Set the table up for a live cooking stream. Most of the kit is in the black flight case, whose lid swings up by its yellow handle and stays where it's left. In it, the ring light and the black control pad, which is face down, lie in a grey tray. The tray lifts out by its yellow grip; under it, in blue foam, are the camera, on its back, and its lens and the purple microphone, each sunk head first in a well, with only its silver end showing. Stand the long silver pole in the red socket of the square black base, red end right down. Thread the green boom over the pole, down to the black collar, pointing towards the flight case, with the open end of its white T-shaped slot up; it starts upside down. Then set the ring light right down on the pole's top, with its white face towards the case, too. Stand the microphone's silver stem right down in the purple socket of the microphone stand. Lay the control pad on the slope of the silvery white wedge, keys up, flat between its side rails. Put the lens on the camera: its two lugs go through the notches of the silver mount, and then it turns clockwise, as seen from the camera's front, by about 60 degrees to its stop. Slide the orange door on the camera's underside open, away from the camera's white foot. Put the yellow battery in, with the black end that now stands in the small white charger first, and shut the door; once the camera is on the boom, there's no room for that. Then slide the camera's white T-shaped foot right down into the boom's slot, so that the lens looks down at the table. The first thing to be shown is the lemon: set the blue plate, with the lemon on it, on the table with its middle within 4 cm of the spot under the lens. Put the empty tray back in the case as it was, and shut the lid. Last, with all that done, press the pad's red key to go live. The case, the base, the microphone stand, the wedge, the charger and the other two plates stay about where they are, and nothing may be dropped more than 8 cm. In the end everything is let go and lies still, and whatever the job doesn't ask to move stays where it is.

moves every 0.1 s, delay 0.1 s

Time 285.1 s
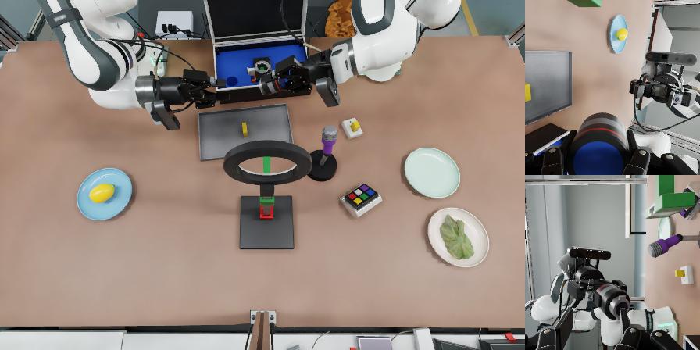C571 R478645364600500501500600500054e373567445 L504652373414551504449415486057e630566448

L496511527507495482490
L496512527507495483490
R500501498 L497512527508495484490
R500501498 L498515531509493481490
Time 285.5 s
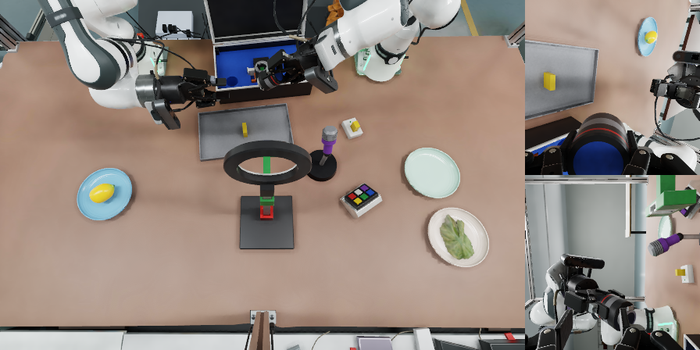C571 R478645364600500501500600500054e373566445 L503654378424565503436426481057e631565450

R500501498 L498518533509491479490
R500501498 L498520537509489478490
R500501498 L498521539509488478490
R500501498 L498523540510487480490
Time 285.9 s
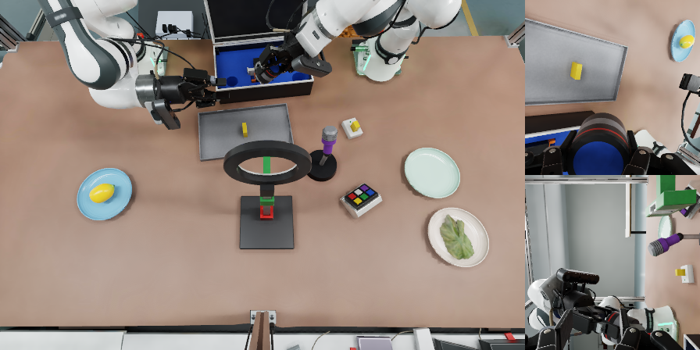C571 R478645364600500501500600500054e373566445 L502658387440580502423443471057e629565453

R500501498 L499524540511486481490
R500501498 L498525539510485482490
R500501498 L497525538510485482490
R500501498 L495526540510484483490
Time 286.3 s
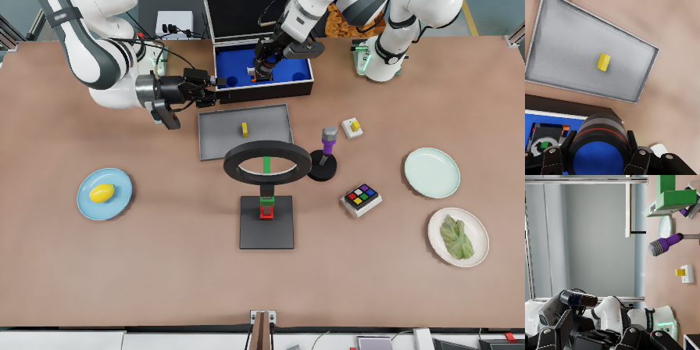C571 R478645364600500501500600500054e373566445 L501664401457590500420461454057e627565456

R500501498 L493528541510483484490
R500501498 L493525532508486487490
L493526533508486488490
L493527535508484488490
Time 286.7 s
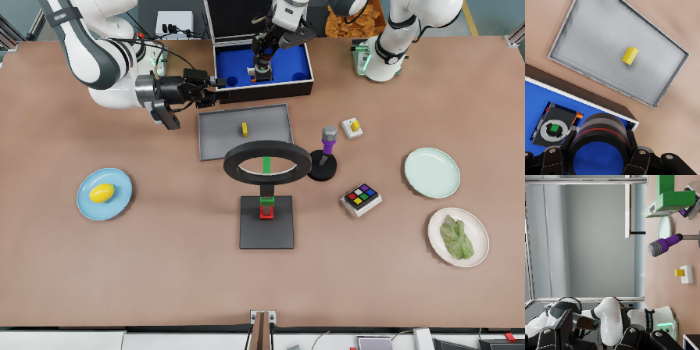C571 R478645364600500501500600500054e373566445 L500669412467594500424473441057e625566457

L495523529507487489490
L494524533506486489490
L493525536506484488490
L494523531506486489490
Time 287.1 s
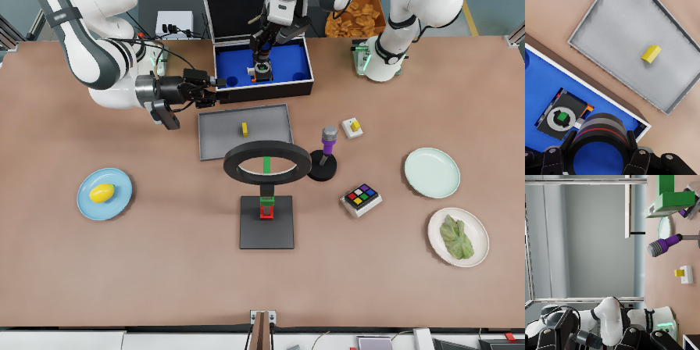C571 R478645364600500501500600500054e373566445 L499674421475597499432481429057e621566456

L493524536506485488490
L493525538506484488490
L494522532505487489490
L493524537505486488490
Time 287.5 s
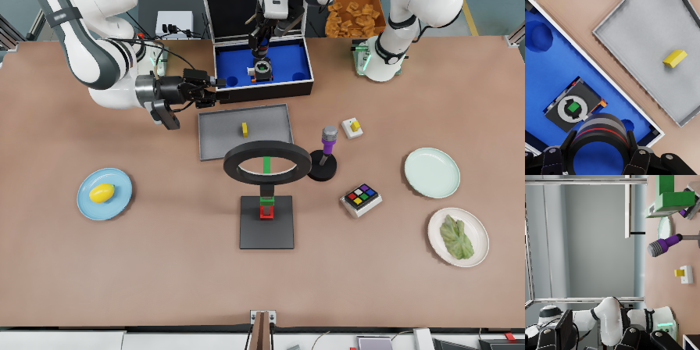C571 R478645364600500501500600500054e373566445 L498678429482598498440488421057e617566456

L493526540504484487490
L494522534504487489490
L493528533504489490490
L495532529504490490490
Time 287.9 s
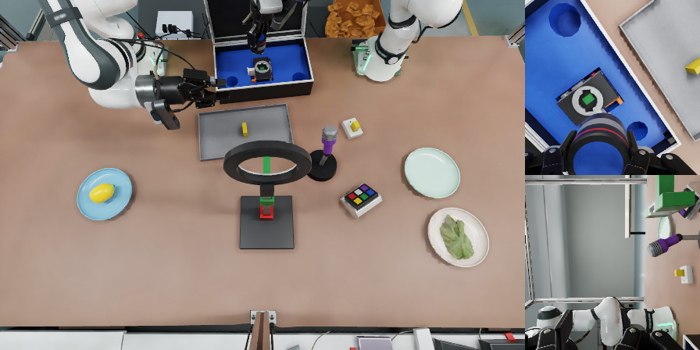C571 R478645364600500501500600500054e373566445 L496682439489599498451493413057e612567454

L497531524503491490490
L498533518503493492490
L498531513503496494490
L499529510503497495490
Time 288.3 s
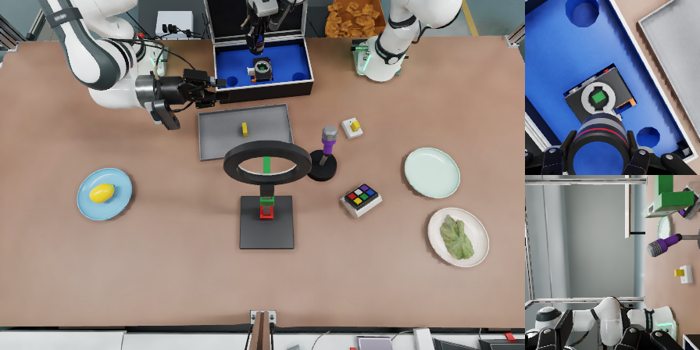C571 R478645364600500501500600501054e373567445 L495689444495600499457497410057e606569451

L499526508502498496490
L498523507502498497490
L498521507502498497490
L498520507501498498490
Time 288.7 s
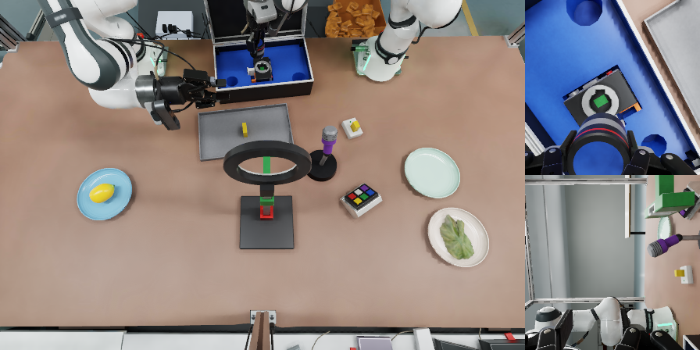C571 R478645364600500501500600501054e373567445 L495695444497600500457498410057e602570449

L498520507501498498490
L499521507501498498490
L500520507502498497490
L501517507502498497490
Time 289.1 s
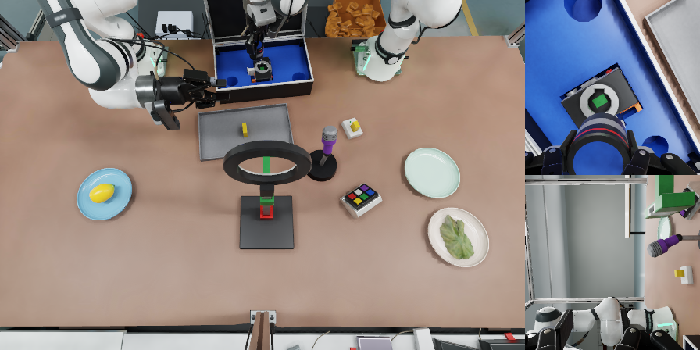C571 R478645364600500501500600501054e373567445 L495697444496600500457498410057e601571449

L501514507501498497490
L501512507501498498490
L500511507
L500511506
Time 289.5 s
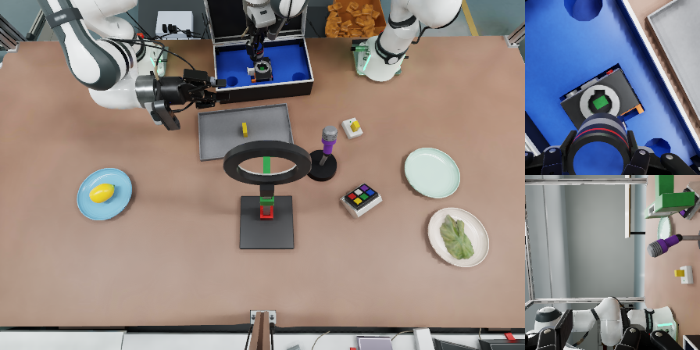C571 R478645364600500501500600501054e373567445 L495698445497600500458499409057e600571448

L500510505
L500507504
L499504502
hold
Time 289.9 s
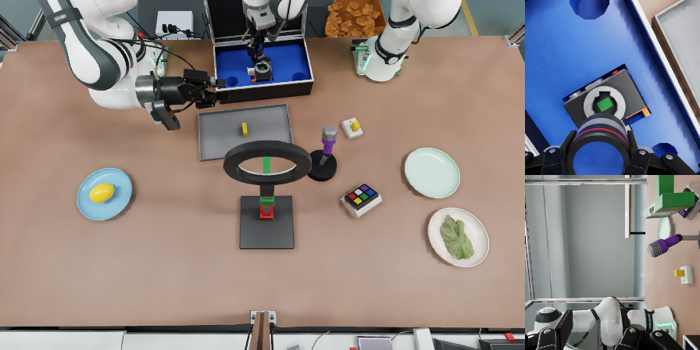C571 R478645364600500501500600501054e373567445 L496701446499600501459500409057e598572448

L498498499
L499497499
L500498499
hold
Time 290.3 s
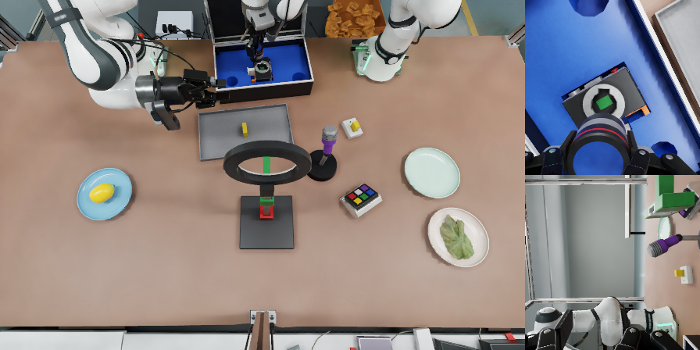C571 R478645364600500501500600501054e373567445 L495701446498600501459500409057e598572448

L502499500
L502500500
L502500500
L502500500
L502500500
L508504498
L513507496
L516510495
L516510495
L512506496
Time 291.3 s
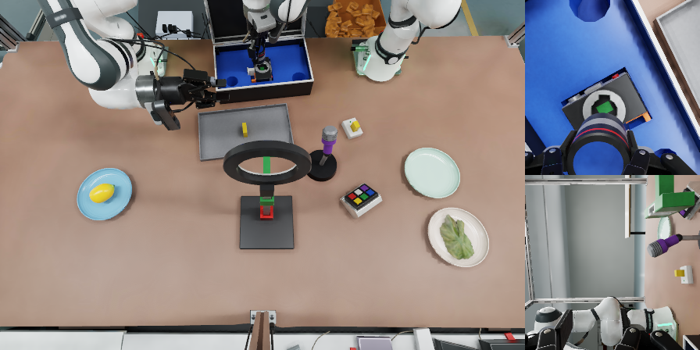C571 R478645364600500501500600501054e373567445 L497703445500600501460501408057e598572447

L509505497
L507505497
L506506497
L506507497
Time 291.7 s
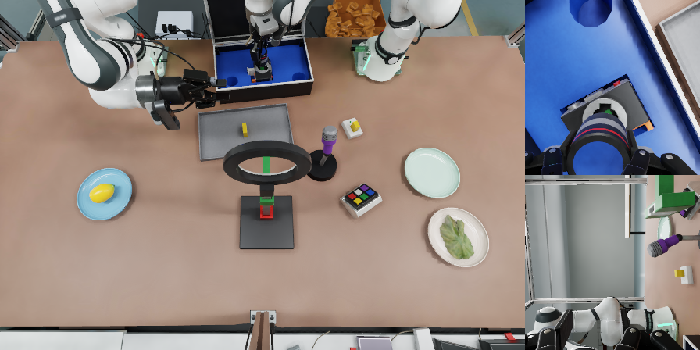C571 R478645364600500501500600501054e373567445 L499705445500600501460501408057e598572447

L506508497
L505507498
L503505498
L502503499
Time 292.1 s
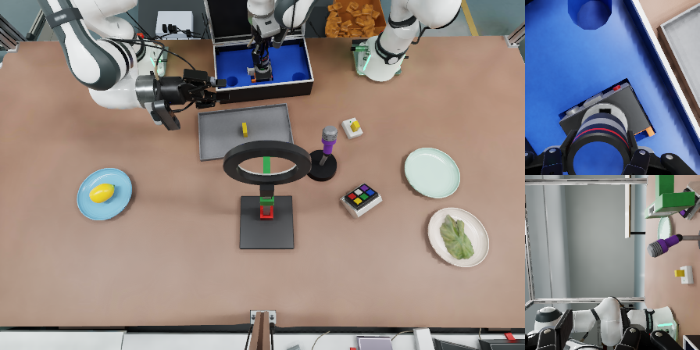C571 R478645364600500501500600501054e373567445 L500707444500600501460501408057e598572447

L501502499
L501502499
L501502499
L501502499
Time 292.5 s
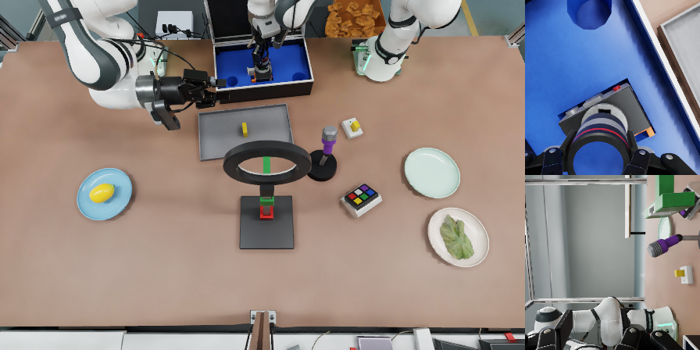C571 R478645364600500501500600501054e373567445 L500707444499600501460500408057e598572447

L502501499
hold
L501498499
L500498499
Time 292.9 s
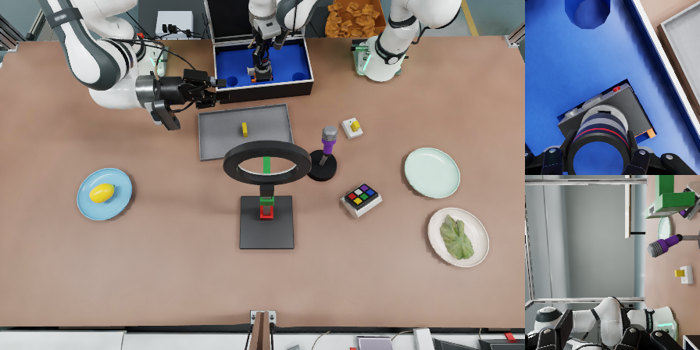C571 R478645364600500501500600501054e373567445 L500708444499600501459500409057e598572447

L500498499
L500498500
L501500500
L501502500
L501504500
L501505500
L500507500
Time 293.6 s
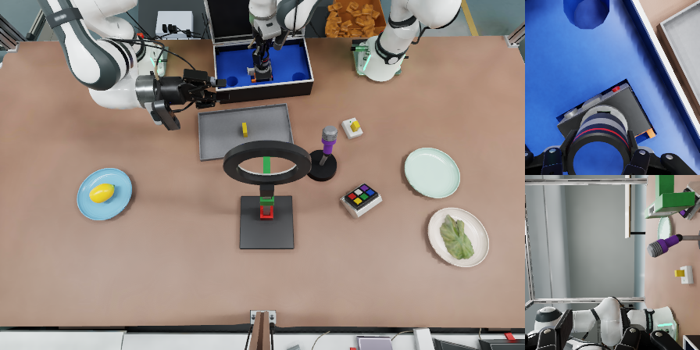C571 R478645364600500501500600501054e373567445 L501708444498600501459500409057e598572447

L500508500
L499507500
L499507501
L499506501
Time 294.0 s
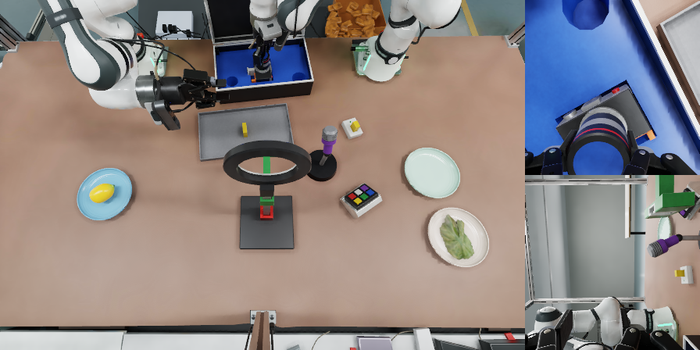C571 R478645364600500501500600501054e373567445 L501709444498600501459500409057e598572447

L499506501
L499506501
L499506501
L499506501
L499506501
L499504501
L499502501
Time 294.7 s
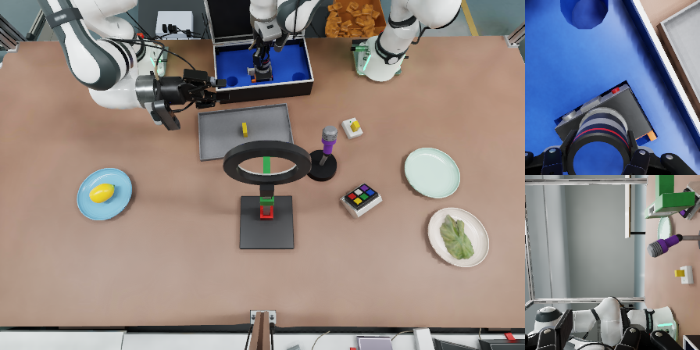C571 R478645364600500501500600501054e373567445 L501710444498600501458500409057e597573447

hold
L498498501
L498497501
L498497501
L498498500
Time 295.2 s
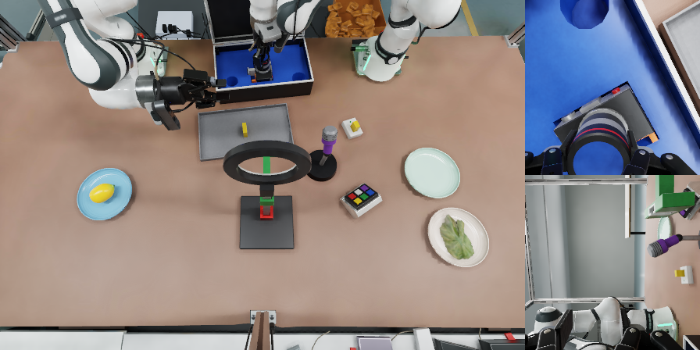C571 R478645364600500501500600501054e373567445 L501711444498600501459500409057e596573446

L499498500
hold
hold
hold
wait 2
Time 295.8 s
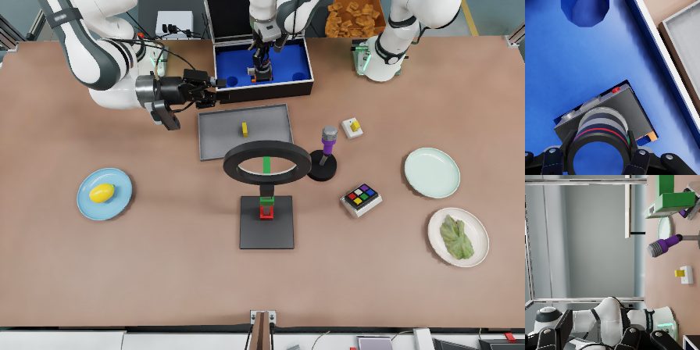C571 R478645364600500501500600501054e373567445 L500711444498600501459500409057e596573447

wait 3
L501503500
L501506500
L501507500
L501507500
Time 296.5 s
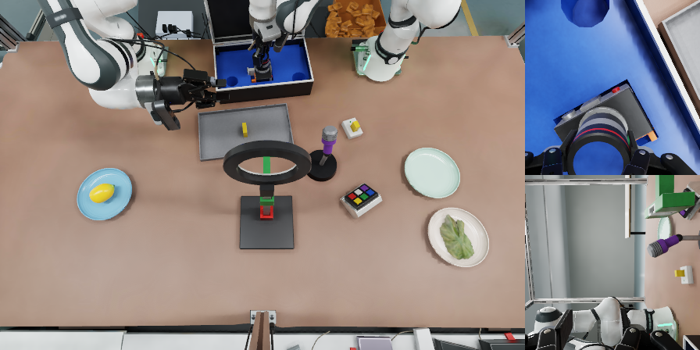C571 R478645364600500501500600501054e373567445 L500711444499600501459500409057e596573447

L500506500
L500505500
L500504500
L500504500
L499503500
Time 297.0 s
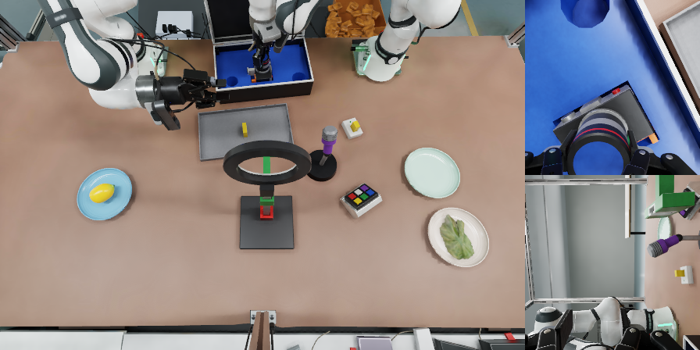C571 R478645364600500501500600501054e373567445 L501712444499600501459500409057e596573446

L499503500
L499502500
L499502500
L500502500
L500502500
L500502500
L500502500
L500502500
L500502500
L500502500
L500502500500508500490
L500502500500517500490
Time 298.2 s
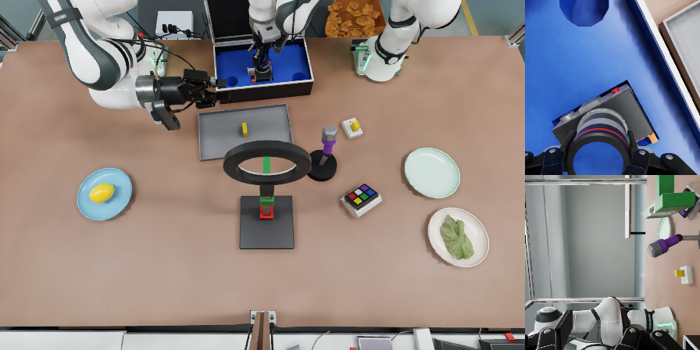C571 R478645364600500501500600501054e373567445 L500712444499600500459500409057e596573446

L500501500500524500490
L501501500500528500490
L502501500500529499490
L502501500500530499490
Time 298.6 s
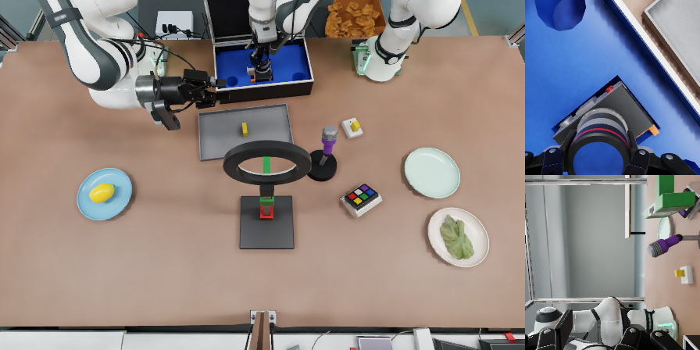C571 R478645364600500501500600501054e373567445 L500712444498600500438499421057e596573446

L502501500501530499490
L502501499501531499490
L502501499501530499490
L502501500501530499490
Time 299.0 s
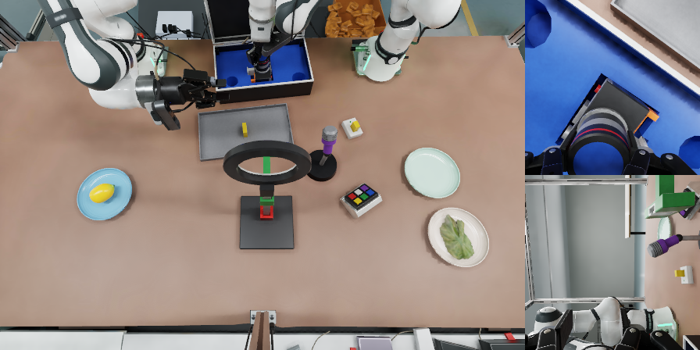C571 R478645364600500501500600501054e373567445 L500712444498600500418499443057e596573446

L502501499501530499490
L502501499501530499490
L502501499501529499490
L502501499501529498490
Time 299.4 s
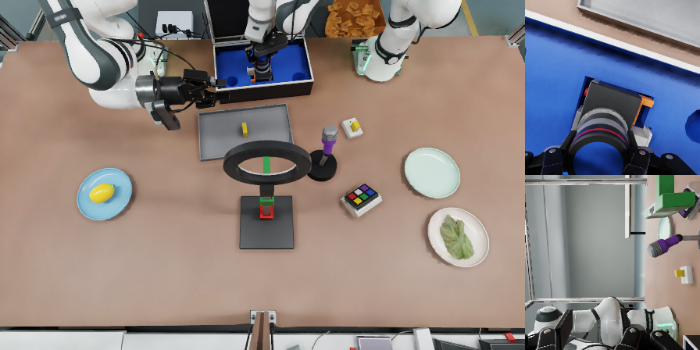C571 R478645364600500501500600500054e373567445 L500711444498600501406498465057e596573446

L502501500501525498490
L502501500501522498490
L502501500501519498490
L502501500501518498490
